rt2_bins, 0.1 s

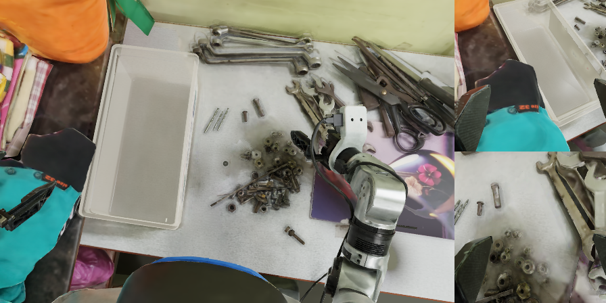R 342 -138 54, 61 45 -65, 26 -89 -37, 82. L 158 279 263, 74 -33 -59, -37 -93 5, 82. Camera 98 -2 722, 26 4 -96, 14 -99 0

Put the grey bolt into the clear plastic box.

0 133 142 128 115 129 137 0 128 128 128 128 128 128 0
